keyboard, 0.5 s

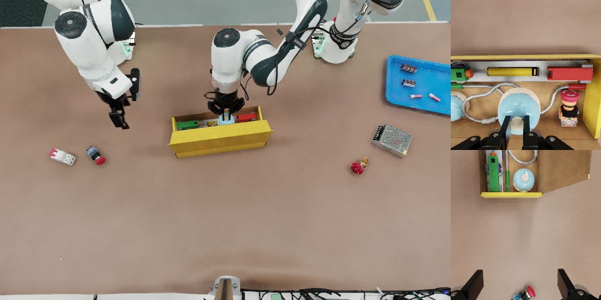R -336 793 415, 3 99 -14, 14 -14 -98, 90. L -6 900 471, -1 99 -15, 99 3 14, 19. Camera 1044, -1 94 35, 100 1 0

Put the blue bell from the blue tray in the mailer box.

L> a52 f12 s33 x19
